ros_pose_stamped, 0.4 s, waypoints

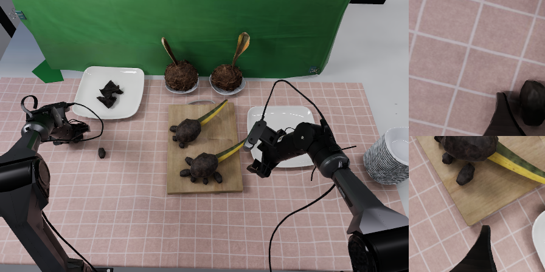R 323 -155 134, 19 37 -91, 89 -46 0, 70. L 438 431 16, 28 7 -96, 28 -96 1, 39. Camera -28 0 863, 50 -1 -87, 2 -100 2
right_pose: {position: {x: 0.3226, y: -0.1548, z: 0.1343}, orientation: {x: -0.835, y: -0.507, z: -0.183, w: 0.111}}
right_gripper: {position: 0.0699}
left_pose: {position: {x: 0.4379, y: 0.4306, z: 0.0160}, orientation: {x: -0.980, y: -0.139, z: -0.143, w: 0.017}}
left_gripper: {position: 0.0388}

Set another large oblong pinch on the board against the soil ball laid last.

right_pose: {position: {x: 0.3230, y: -0.1545, z: 0.1341}, orientation: {x: -0.835, y: -0.507, z: -0.183, w: 0.111}}
right_gripper: {position: 0.0700}
left_pose: {position: {x: 0.4385, y: 0.4268, z: 0.0152}, orientation: {x: -0.981, y: -0.129, z: -0.143, w: 0.014}}
left_gripper: {position: 0.0378}
